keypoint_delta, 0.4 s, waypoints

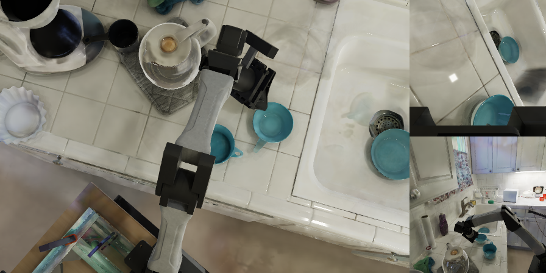R 130 1198 300, 67 75 -2, 57 -53 -63, 33. Camera 1252, 0 98 18, 100 0 0

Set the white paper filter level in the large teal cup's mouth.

R379407443417521551436557566
